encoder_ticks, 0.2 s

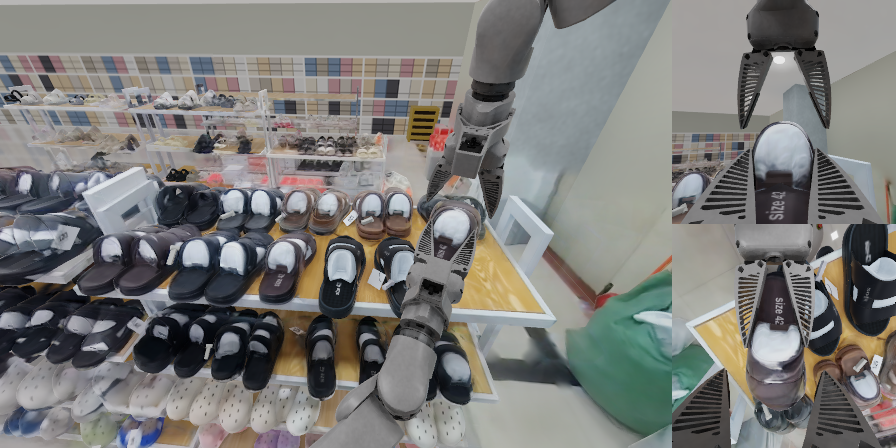R joints 84 -28 -156 -103 22 18 56, 417 -242 230, 27 -15 -95, 51 86 1, 118. L joints 73 1 51 -95 8 -12 23, 388 -225 179, 85 -46 27, -47 -88 -1, 77. Base. Camera -100 26 515, 84 0 -55, 0 -100 0
3000,1725,269,879,2298,2251,2683,118,2882,2064,2628,967,2143,1907,2314,77,0,0,2048

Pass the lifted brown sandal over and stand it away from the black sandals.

2986,1717,273,878,2282,2241,2682,120,2882,2064,2628,967,2143,1907,2314,39,0,0,2048
